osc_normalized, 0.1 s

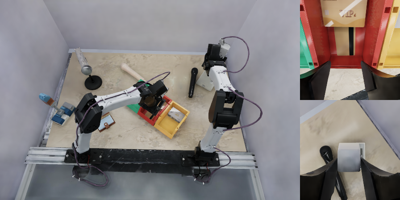R 502 -398 168, 67 -45 -59, -56 -83 1, 48. L 251 -39 78, 28 -19 -94, -58 -81 -1, 63. Camera -164 -41 950, 48 1 -88, 2 -100 1

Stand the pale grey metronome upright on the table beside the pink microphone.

[0.000, 0.000, 0.000, 0.000, 0.000, 0.000, 0.54, -0.004, 0.015, 0.055, -0.005, -0.009, 0.033, -0.47]
